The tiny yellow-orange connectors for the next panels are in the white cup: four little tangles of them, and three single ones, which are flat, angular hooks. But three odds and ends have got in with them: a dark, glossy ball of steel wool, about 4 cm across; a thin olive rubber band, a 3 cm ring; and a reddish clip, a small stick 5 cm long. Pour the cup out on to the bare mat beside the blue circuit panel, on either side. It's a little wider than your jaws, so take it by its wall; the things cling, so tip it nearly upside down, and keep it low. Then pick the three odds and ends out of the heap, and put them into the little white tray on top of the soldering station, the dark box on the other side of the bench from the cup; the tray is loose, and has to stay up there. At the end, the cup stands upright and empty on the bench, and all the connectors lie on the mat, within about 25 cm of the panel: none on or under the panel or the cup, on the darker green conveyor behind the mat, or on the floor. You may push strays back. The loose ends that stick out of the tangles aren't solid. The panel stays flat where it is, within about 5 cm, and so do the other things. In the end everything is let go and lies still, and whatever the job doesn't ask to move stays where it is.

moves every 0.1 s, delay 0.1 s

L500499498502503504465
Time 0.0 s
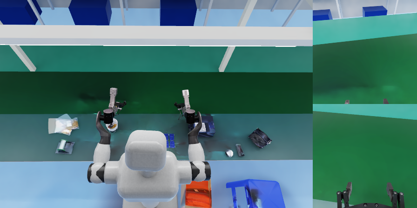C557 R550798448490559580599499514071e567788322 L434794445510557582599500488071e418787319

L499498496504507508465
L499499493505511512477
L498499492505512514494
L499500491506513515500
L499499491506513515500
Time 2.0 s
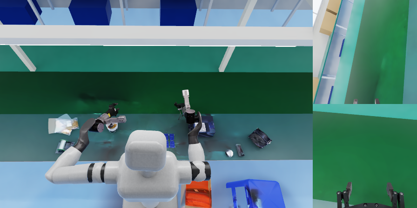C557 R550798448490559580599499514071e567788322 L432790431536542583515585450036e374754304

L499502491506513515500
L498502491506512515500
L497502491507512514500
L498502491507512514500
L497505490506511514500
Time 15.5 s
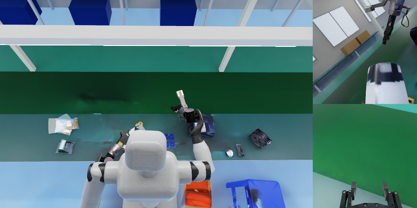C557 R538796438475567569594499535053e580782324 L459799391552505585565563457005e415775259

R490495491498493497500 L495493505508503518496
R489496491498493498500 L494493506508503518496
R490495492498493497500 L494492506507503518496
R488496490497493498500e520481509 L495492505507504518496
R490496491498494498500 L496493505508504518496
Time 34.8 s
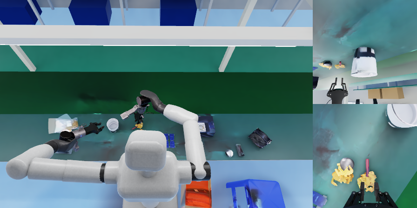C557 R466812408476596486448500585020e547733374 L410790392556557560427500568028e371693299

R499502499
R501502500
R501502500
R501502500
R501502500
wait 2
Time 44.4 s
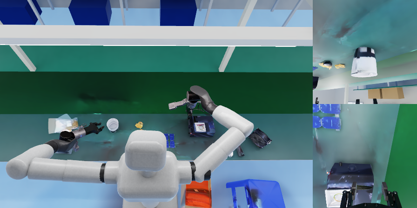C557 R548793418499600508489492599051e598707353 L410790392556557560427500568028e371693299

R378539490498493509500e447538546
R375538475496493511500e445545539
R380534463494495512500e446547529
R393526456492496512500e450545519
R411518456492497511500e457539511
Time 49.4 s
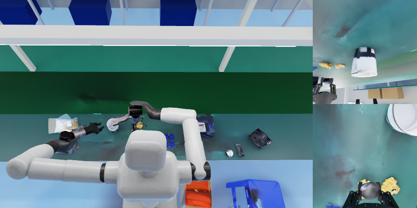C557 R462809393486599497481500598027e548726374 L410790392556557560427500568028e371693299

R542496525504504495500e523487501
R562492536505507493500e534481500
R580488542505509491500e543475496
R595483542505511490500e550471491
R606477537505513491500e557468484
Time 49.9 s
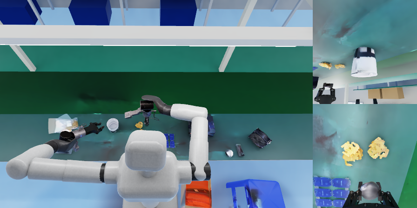C557 R495805410499600505493495600027e565717372 L410790392556557560427500568028e371693299

R613473528505515492500e562467476
R614471516503516493500e562470468
R610472502502517495500e560474460
R602474490501517497500e557479454
R591478478499517500500e552486449
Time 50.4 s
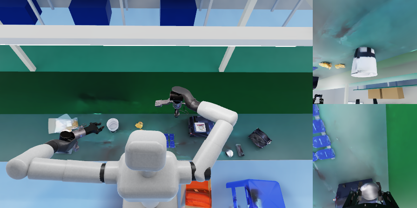C557 R551792417512599507520490597027e594705357 L410790392556557560427500568028e371693299

R576484471499516503500e546493447
R561490466499514505500e540500447
R546495465498512506500e532505451
R532498468498510507500e524509458
R521500473499508506500e518510465
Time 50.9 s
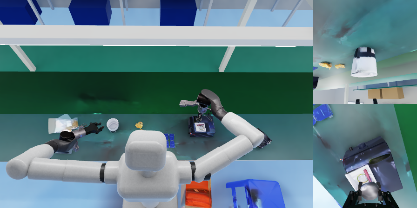C557 R580788401505600501544497590027e613703335 L410790392556557560427500568028e371693299

R512501479499506505500e512509473
R505501488500503503500e507506484
R502500496e503502493
hold
hold
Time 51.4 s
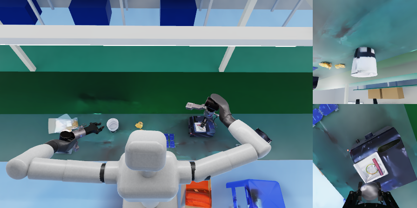C557 R583788396500600500548500588027e618706327 L410790392556557560427500568028e371693299

hold
hold
R497515501
R494530502
R494529498
R497523498
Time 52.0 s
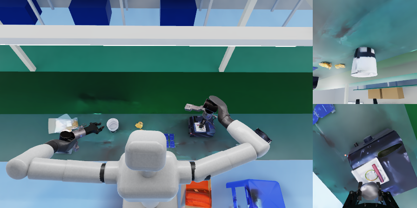C557 R581796396500600501549499587027e617708328 L410790392556557560427500568028e371693299

R499520500
R500513499
R500504499
R499500501500500501514
R499500501500500501514
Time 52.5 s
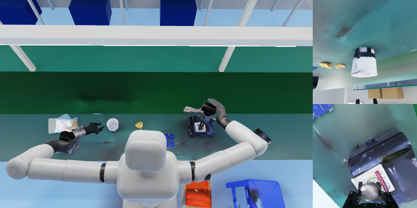C557 R581801396500600501548499588031e617709330 L410790392556557560427500568028e371693299

R500501500499500500510
hold
hold
hold
hold
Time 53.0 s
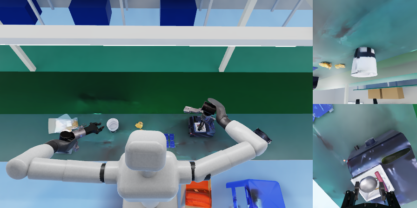C557 R581801396500600500549500587040e617709329 L410790392556557560427500568028e371693299

R501481500
R502462499
R505451501
R507452499
R504471501
R501489502
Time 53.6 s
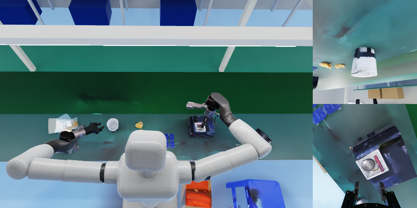C557 R583783395500600500548500588040e618705326 L410790392556557560427500568028e371693299

hold
hold
hold
hold
hold
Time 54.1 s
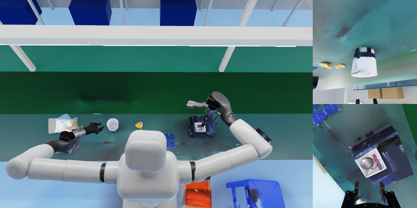C557 R583782395500600500548500588040e618704325 L410790392556557560427500568028e371693299

hold
hold
hold
hold
hold
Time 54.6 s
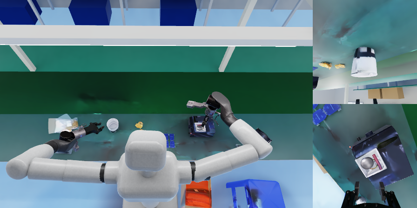C557 R583782395500600500548500588040e618704325 L410790392556557560427500568028e371693299

hold
hold
hold
hold
hold
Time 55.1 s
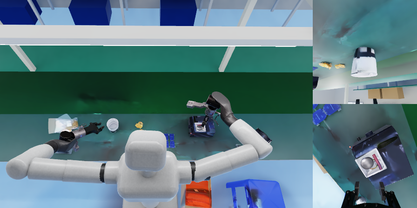C557 R583782395500600500548500588040e618704325 L410790392556557560427500568028e371693299

done
